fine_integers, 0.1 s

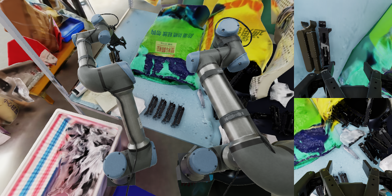R 465 -319 330, 21 -16 -97, -70 -72 -4, 71. L 856 225 130, 12 -36 -93, 14 -92 37, 69. Camera -120 48 1013, 51 -1 -86, -4 -100 -2
46478,-31920,33026,28238,-11570,3901,7053,85575,22493,13024,27537,2315,1263,6933

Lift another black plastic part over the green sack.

46473,-31924,33008,28246,-11584,3893,7045,88623,32206,9802,26919,3393,1954,6964
